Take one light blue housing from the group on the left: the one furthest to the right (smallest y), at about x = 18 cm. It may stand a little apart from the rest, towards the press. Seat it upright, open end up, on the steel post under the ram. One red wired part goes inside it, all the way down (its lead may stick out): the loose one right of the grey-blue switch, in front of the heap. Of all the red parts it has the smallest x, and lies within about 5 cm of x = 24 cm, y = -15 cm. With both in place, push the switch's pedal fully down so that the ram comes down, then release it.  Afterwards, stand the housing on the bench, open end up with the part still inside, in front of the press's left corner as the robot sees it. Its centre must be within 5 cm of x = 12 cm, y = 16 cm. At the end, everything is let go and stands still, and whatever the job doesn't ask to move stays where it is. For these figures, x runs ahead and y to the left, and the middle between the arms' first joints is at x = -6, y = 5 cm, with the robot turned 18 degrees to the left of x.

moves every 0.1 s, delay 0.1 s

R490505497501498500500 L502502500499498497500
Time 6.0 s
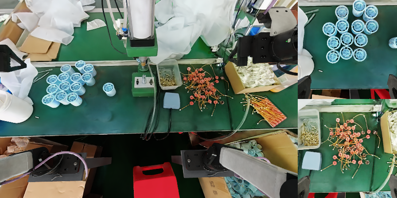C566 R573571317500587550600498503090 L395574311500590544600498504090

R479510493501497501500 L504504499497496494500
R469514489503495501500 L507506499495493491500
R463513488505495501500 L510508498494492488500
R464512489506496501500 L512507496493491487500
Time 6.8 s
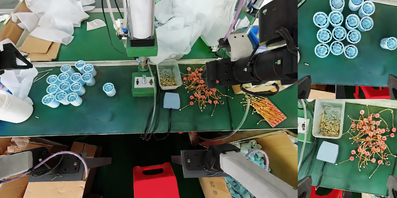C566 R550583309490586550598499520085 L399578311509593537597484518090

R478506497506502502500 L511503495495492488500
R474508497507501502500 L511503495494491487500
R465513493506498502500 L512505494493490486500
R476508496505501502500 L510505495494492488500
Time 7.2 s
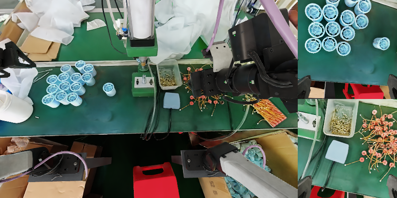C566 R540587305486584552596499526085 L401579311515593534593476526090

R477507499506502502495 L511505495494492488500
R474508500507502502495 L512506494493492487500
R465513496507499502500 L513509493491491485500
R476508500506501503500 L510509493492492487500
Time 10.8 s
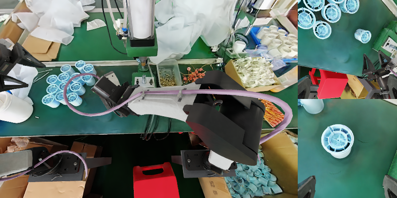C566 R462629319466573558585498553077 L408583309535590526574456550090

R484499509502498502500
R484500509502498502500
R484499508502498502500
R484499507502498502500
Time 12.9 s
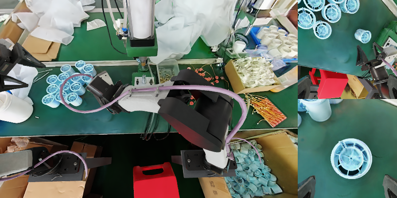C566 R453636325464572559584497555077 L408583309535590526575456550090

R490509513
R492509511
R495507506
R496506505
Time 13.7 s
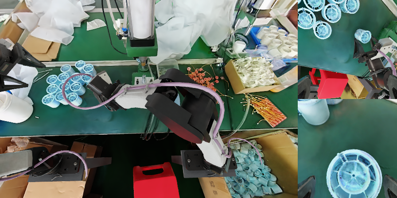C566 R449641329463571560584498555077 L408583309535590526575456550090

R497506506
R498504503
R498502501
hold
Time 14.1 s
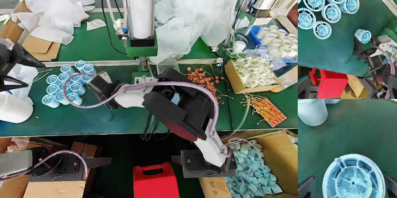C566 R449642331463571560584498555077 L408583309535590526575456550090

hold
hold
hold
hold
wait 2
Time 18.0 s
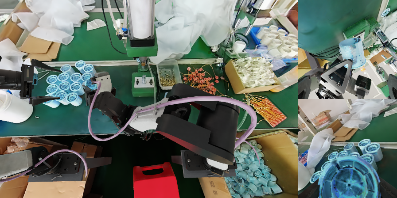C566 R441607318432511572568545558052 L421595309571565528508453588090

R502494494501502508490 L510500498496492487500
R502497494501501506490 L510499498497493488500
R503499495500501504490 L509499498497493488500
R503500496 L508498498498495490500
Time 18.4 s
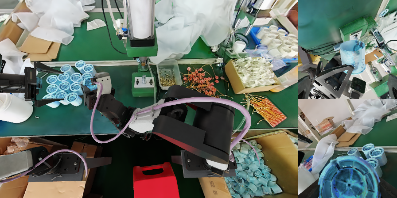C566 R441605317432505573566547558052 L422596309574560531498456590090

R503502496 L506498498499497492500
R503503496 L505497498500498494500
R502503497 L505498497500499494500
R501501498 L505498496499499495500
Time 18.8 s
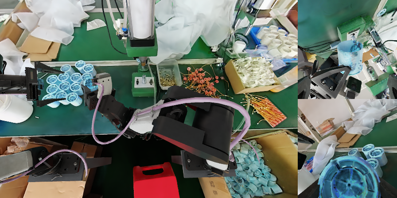C566 R441606316432505573566548558052 L423597309574558533495457590090

L505498496499499495500
L504498496499499496500
L502498498
hold
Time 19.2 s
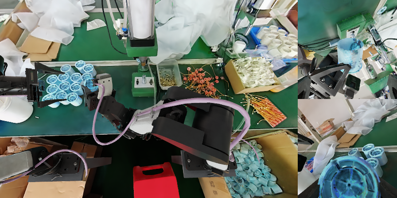C566 R441606316433505574566549557052 L424596308576556533492457590090

hold
hold
hold
hold
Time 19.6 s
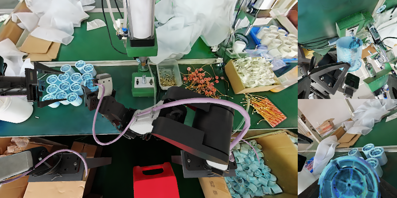C566 R441606316433505574566549557052 L424596308577555533492457590090

L508506503
L516511506
L525516510500500501493
L527516514502500502493
L522514518503498502492
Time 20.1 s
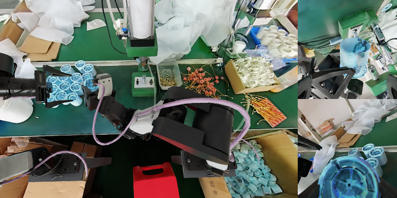C566 R441606316433505574566549557052 L431600308579554530493460591084

L516513520503497503493
L512511519504496504495
L510509517504497504500
L507508515503497504500
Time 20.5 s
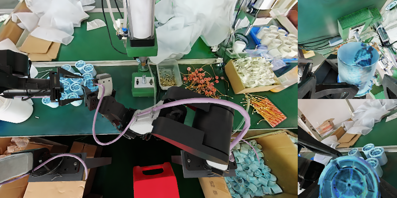C566 R441606316433505574566549557052 L437604311579554530492460591078

L505506513503497503500
L505507512503498503500
L505509510502498503500
L506509510502498504500
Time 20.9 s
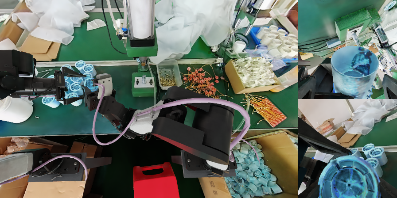C566 R441606316433505574566549557051 L439604313578554532491459591078

L505510510501498504500
L503509509501499504500
L501507508501499503500
L500506507502499503500
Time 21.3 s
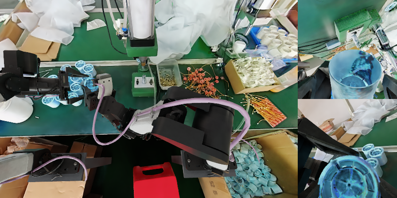C566 R441606316433505574566549557051 L441606314578554532491460591078

L500505506502499503500
L500505505502499503500
L500505505502499503500
L500504504501499503500
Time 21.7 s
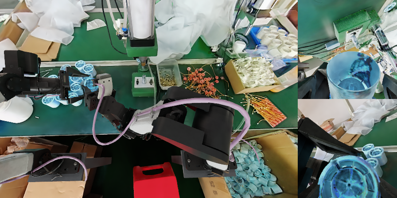C566 R441606316433505574566549557051 L441606314577555533491458591078

L499503504
L499502502
hold
hold
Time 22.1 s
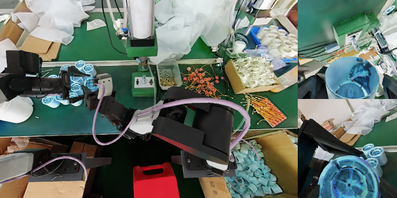C566 R441606316433505574566549557051 L441607315576556533491458590078

hold
hold
L500499500501501499493
L500499500501501499493
L500499500500501499486
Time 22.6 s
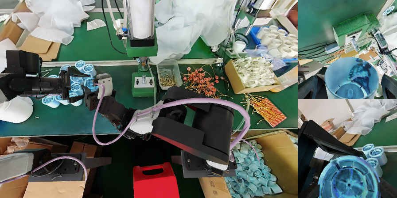C566 R441606316433505574566549557051 L440607315576556533491458590071

L501499500500501499486
L501499500500501499486
L501498500501501499486
L501497500501500499486
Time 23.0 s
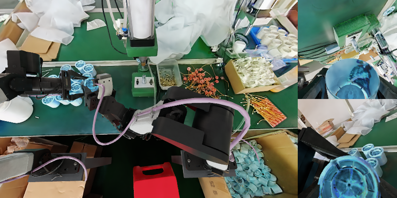C566 R441606316433505574566550557051 L440608316575556534492456590052

L501498498498500499486
L501498498498500499493
L501498498499500499493
L501498498499500499493
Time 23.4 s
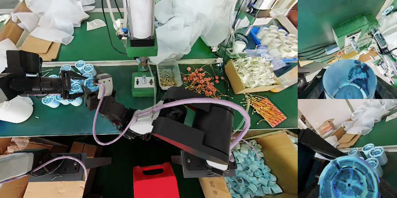C566 R441606316433505574566550557051 L440608316575556534492456590051

L501498498
R500501500500500499528 L501498498
R500501500500500499528 L501498498
R500500500500500499519 L501497499
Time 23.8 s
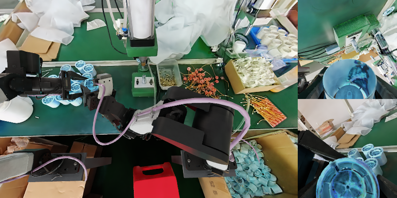C566 R442606317434504575567549556077 L440608315575557532491460591051

R498501498 L502496502
R498501497 L502495503503501499490
R498501498 L502495503503501499490
R506501489 L502495503503501499490
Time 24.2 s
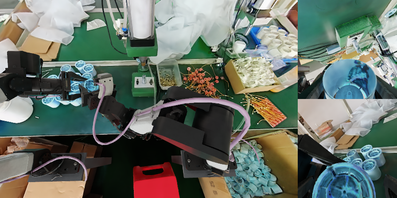C566 R442606317434504575567549556078 L440608315575557532491460591051

R514500480 L502495503503501499490
R526500472498499498500 L501496503503501499490
R531495469497500499500 L500497503503500500490
R534492471496501500500 L499498503
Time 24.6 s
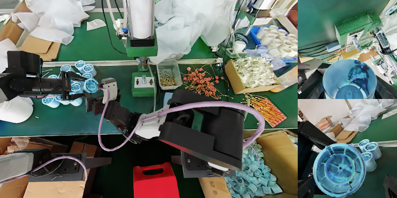C566 R448609309432510572568546557078 L441607315577555532491459591051

R540489482493504501494 L499501502504500504490
R545489492489508500494 L500504500505500506490
R544492498487510498500 L500505500505500507490
R545497499484511496494 L500507499508501511490
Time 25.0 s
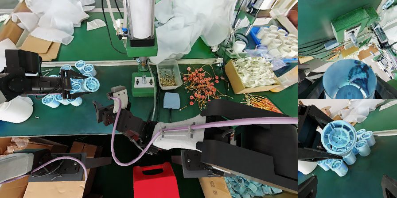C566 R460606301432518571569547554073 L443604315578553534494453588051

R548505498482511493495 L500511498510501514490
R547511498483510492500 L499513498511501515490
R549514499483510491495 L498515498512500516490
R551516498482510490495 L497516499513500516490
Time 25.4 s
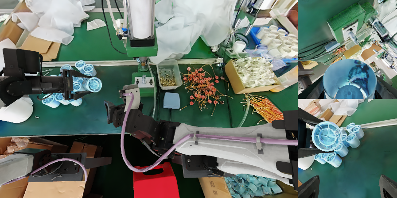C566 R471604298436533570575550545066 L446603314575555537501443582051

R548515498483510490500 L497516500512500516490
R550513497482510490494 L497515501514500517490
R551514496481510489494 L497514503515500517490
R547512496482510490500 L496515502514500516490
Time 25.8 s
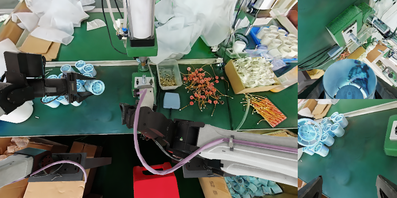C566 R485607296445550566582547533058 L449603312571557542512433573051

R547508496483510491495 L495514503515499517490
R546504495483509492495 L496514504516499518490
R543501497485509493500 L496513504515499517490
R543502498484509493500 L496512505516499517490
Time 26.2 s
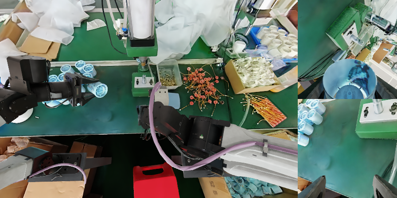C566 R500611293455566560588542521053 L451604311566559547522425562051

R545504499483509492500 L496512505517499518490
R540504500485508493500 L496512505516499517490
R540505501485507493493 L497512505517499517490
R540507503484506492493 L499512505518498517490
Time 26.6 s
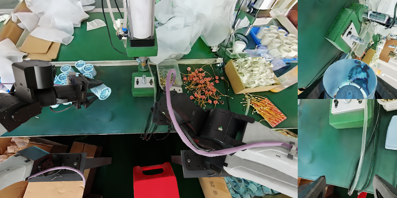C566 R512614293465579550593536508050 L454604310562559552533420550051

R536506505486505492500 L499511504516498516490
R534507507487504492500 L500510505517498516490
R534511509486502492500 L500509506519497517490
R532512512487502492500 L501510505518497516490
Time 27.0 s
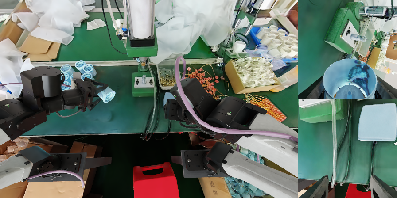C566 R525618294476590537596528496047 L459606307559557557545418536051

R532513516488502492500 L502510505518497516490
R530513518488501492500 L502508506519496516490
R530514521489501493500 L503509505519496516490
R532515523489502492500 L504511505519496516490
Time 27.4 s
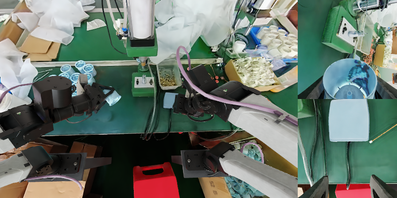C566 R536625299486596522598517487047 L466606304557554562554419521051

R532516524490501492500 L504512506519495516490
R532516525489502491500 L505511505519495516490
R534517526490502491495 L507510505520495516490
R535518525490502491495 L507509504521495516490
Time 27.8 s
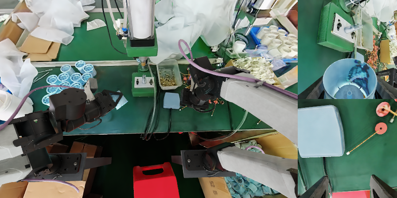C566 R545632305493599508598508483045 L473609301554551567564423507051

R535518524491502492500 L506509505521494515490
R532518521495501493494 L509509503523495516490
R529518519498501494494 L513508502525496518490
R521511513501500495500 L517507500527496519490
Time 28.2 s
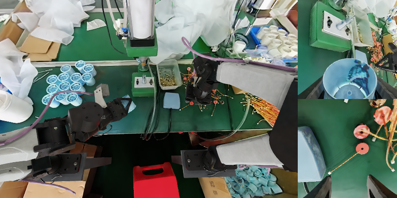C566 R553639310497600498598503481037 L481613297552546572573432491051

R515505512502500495500 L518505500528496519490
R510500510503501496500 L520499502530496517490
R509499508502501496500 L522493503530496515490
R509499507501502496500 L523492502531497515490
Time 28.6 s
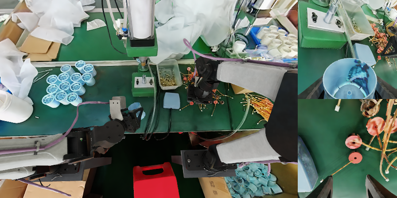C566 R555641311498600499598502483037 L492618292550539577582450472051

R509499506501502496500 L523493500530497515490
R508499506501502497500 L522495499529497516490
R506500503501502498500 L519495500527496515490
R504500502 L510494503522495512490
